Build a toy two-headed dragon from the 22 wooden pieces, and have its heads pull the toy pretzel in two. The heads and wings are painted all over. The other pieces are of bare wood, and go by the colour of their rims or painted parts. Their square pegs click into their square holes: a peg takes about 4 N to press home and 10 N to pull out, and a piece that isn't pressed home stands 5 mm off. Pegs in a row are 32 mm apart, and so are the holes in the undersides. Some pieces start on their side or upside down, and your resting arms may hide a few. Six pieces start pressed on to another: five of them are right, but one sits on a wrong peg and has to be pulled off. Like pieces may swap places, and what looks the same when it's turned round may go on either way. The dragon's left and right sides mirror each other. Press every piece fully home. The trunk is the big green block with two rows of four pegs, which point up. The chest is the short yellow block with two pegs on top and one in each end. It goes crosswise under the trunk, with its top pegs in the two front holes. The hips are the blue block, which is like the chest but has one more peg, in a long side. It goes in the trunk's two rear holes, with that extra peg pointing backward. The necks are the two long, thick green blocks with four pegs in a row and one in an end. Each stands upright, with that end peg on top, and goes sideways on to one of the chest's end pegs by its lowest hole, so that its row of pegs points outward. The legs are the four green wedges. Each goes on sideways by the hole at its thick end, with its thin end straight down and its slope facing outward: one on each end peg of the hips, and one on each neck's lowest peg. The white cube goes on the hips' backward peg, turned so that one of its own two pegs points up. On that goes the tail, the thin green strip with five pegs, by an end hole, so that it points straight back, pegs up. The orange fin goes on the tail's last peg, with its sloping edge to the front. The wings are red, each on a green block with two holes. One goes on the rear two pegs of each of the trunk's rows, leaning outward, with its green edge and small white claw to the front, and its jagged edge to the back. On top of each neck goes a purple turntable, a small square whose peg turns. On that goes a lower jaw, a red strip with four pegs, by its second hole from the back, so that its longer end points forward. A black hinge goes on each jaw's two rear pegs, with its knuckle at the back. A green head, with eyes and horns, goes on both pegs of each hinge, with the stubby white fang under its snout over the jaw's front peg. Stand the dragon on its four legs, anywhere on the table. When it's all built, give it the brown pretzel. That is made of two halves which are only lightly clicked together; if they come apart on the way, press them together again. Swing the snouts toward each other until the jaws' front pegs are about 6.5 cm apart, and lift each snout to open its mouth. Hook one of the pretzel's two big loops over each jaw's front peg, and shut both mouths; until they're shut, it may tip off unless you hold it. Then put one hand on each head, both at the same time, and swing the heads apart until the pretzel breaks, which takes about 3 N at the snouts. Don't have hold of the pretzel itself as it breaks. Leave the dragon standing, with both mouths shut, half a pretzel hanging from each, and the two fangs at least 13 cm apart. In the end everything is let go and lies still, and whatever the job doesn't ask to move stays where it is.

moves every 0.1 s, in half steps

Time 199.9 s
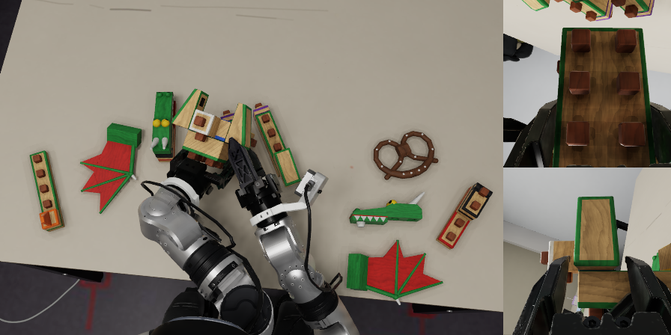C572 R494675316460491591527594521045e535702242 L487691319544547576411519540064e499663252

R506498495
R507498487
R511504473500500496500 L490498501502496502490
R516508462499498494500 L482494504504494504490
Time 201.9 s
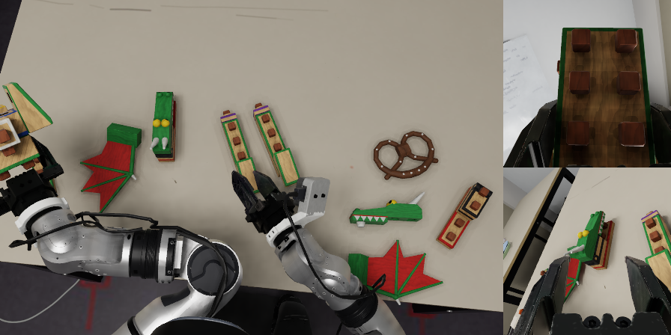C572 R497689308450525583570569521045e550695242 L413653306437507577425468442064e488657267

R506522499494496481500 L432422465496452537490
R506522499494496483500e502498502 L440422466494452539490
R506522499494498485500e498500502 L453422471492454541490
R508520501496498484500 L461424472490454541490
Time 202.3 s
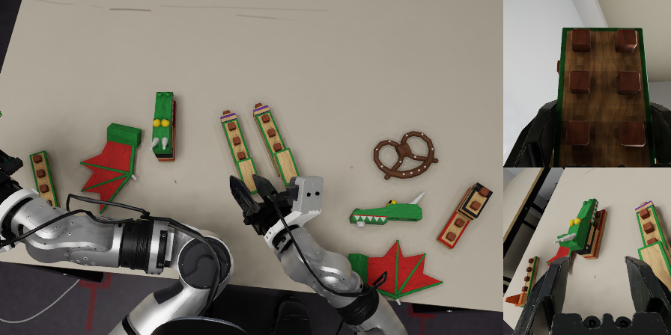C572 R497692307450532580574563522045e551695243 L403641300419494558450456425064e485655269

R512520503496500484500 L469426477490456541490
R512518503498500484500 L474428479491456543490
R508518501496498484500 L484430484491456545490
R510518503496498484500 L493432487489458545490
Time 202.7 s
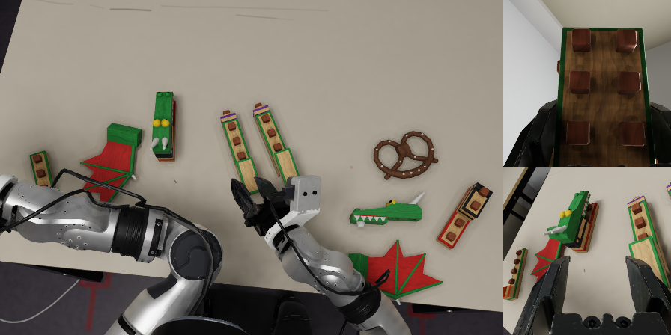C572 R497694306451537579579557522045e552694243 L398629295409473532487444418064e481657272

R510518503496498484500 L505436491489460547490
R510520501496500484500 L511440493489462549490e474534517
R508520501496500484500 L520444496489462551490e473538515
R508518501496498484500 L524444495489464551490
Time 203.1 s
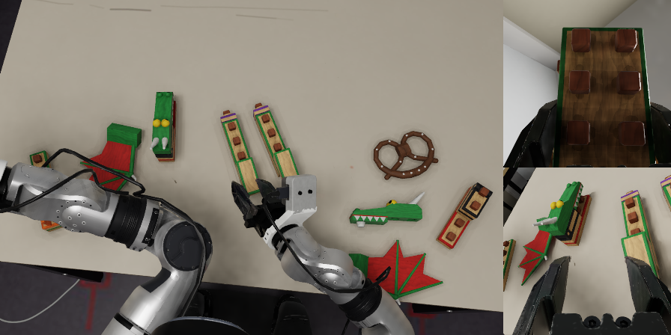C572 R498697306453541578583552523045e552693244 L398621293413453516518441421064e477662274

R510518503496498484500 L534450500490466553490
R512518503496500484500e496500502 L541458504488466554490
R510520501497500486500e494504503 L547466509488468556490
R510516503497500486500 L551472511488470556490
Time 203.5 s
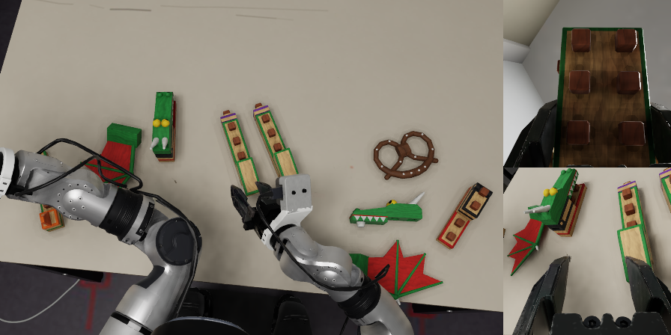C572 R497699305454546575585546524045e552693245 L404614293430429504549447431064e473668276

R515516506498502484500 L558480512488472558490
R515516506498502484500 L562484513488472558490
R512518503496500482500 L568496515488476558490
R515518504496500482500 L572508516486478560490
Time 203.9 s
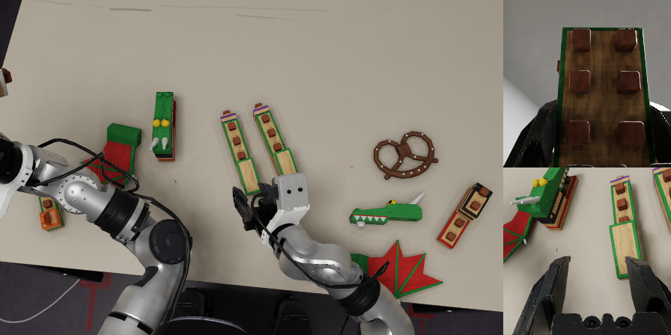C572 R498702305457551574589538525045e552692246 L415613296460408501576467444064e468676275

R512518503496500482500 L578520516486480560490
R512520503496500482500 L578524516486482560490
R510520503496500482500 L582534517486486560490
R512520503496500482500 L582544517484486560490
